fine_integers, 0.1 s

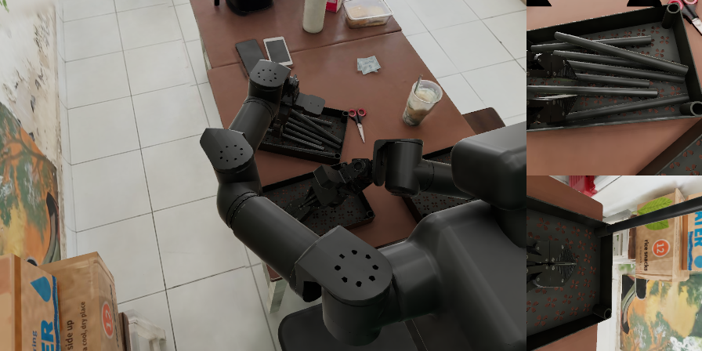R 314 202 21, -3 76 -65, 100 5 1, 0. L 594 131 42, 21 -8 -98, -76 62 -21, 23. Camera -78 385 987, 48 -14 -86, -29 -96 0
31372,20184,2122,-16624,-17552,-7718,0,59358,13129,4225,-12874,26844,-2398,2295

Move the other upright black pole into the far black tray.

31260,19882,1521,-16790,-17569,-7524,0,58799,13111,4939,-12905,26934,-2322,3078
